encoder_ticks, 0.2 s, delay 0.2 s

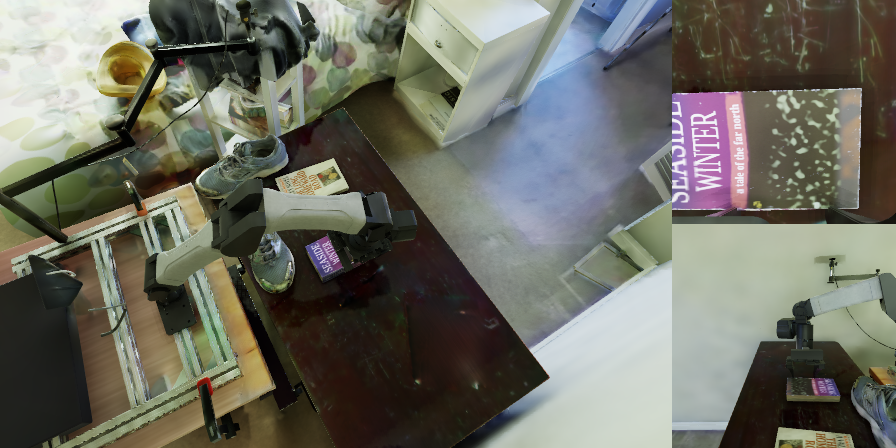R joints -17 140 121 -75 -14 -109, 446 -139 31, -1 25 -97, 100 1 0, 73. Camera 234 -416 932, 20 40 -90, 90 -44 0
1852,3643,3421,1189,1894,813,73

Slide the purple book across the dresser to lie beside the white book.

1905,3619,3363,1219,1851,878,74
